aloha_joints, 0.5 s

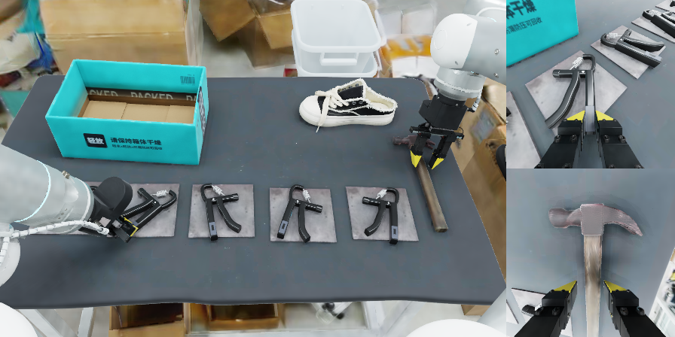R joints -26 54 -20 74 -46 9 95, 828 -469 32, -32 15 -94, -1 -99 -16, 41. L joints 93 92 35 115 91 58 -66, 643 241 24, 31 -30 -90, -68 -73 1, 16. Camera 141 -4 849, 63 -3 -77, -2 -100 2
[1.622, 1.605, 0.605, 2.014, 1.590, 1.017, -1.147, 0.19, -0.445, 0.943, -0.352, 1.289, -0.795, 0.154, 1.664, 0.48]

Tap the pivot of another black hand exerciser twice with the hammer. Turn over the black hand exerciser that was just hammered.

[1.529, 1.733, 0.571, 2.040, 1.279, 0.963, -0.906, 0.00, -0.447, 1.003, -0.272, 1.295, -0.745, 0.105, 1.605, 0.77]
